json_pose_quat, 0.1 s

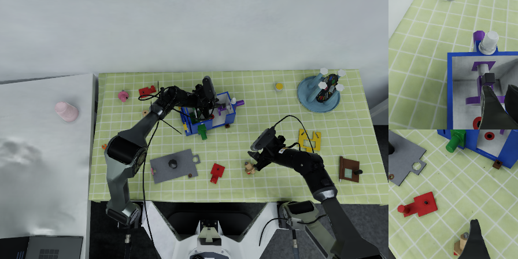R 212 -170 168, 38 45 -81, 73 -68 -3, 43. L 408 -39 132, 18 -72 -67, -97 -25 1, 17. Camera -4 -1 999, 33 5 -94, 0 -100 -6
{"right": {"position": [0.212, -0.170, 0.168], "rotation": [0.138, -0.874, -0.374, -0.277], "gripper": 0.043}, "left": {"position": [0.408, -0.039, 0.132], "rotation": [0.250, 0.724, -0.558, 0.319], "gripper": 0.017}}

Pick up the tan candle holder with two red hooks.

{"right": {"position": [0.199, -0.170, 0.136], "rotation": [0.112, -0.895, -0.371, -0.223], "gripper": 0.044}}
